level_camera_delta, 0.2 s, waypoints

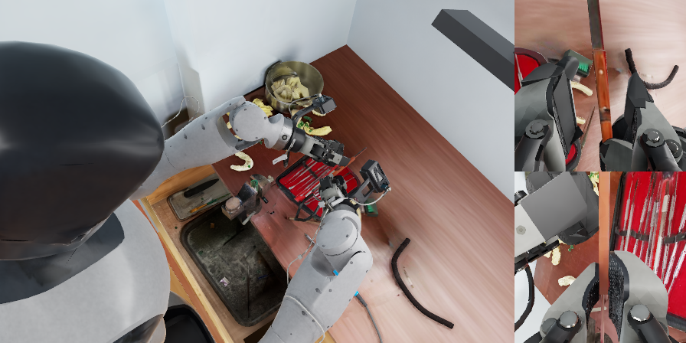R 170 864 492, 3 45 89, 54 74 -39, 6. L 196 839 531, 90 41 -14, 19 -67 -72, 29. Camera 994, 0 86 51, 100 0 0

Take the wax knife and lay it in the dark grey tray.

R496491474499499499494 L471492509502501503501
